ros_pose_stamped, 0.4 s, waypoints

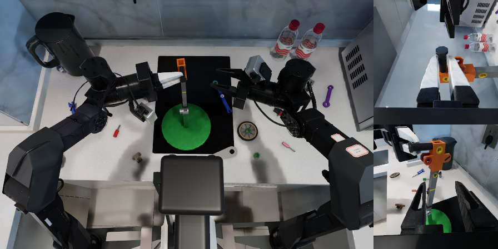R 388 -108 361, 40 91 -10, 91 -41 -2, 35. L 385 -2 388, 19 -98 4, -4 -5 -100, 8. Camera 74 -20 929, 32 0 -95, -4 -100 -1
right_pose: {position: {x: 0.3885, y: -0.1084, z: 0.3614}, orientation: {x: -0.628, y: -0.397, z: -0.557, w: 0.372}}
right_gripper: {position: 0.0351}
left_pose: {position: {x: 0.3847, y: -0.0023, z: 0.3883}, orientation: {x: -0.086, y: 0.686, z: -0.721, w: 0.050}}
left_gripper: {position: 0.0082}

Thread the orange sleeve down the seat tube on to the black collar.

right_pose: {position: {x: 0.3886, y: -0.1085, z: 0.3613}, orientation: {x: -0.629, y: -0.396, z: -0.556, w: 0.372}}
right_gripper: {position: 0.0349}
left_pose: {position: {x: 0.3837, y: -0.0019, z: 0.3850}, orientation: {x: -0.086, y: 0.685, z: -0.722, w: 0.051}}
left_gripper: {position: 0.0000}
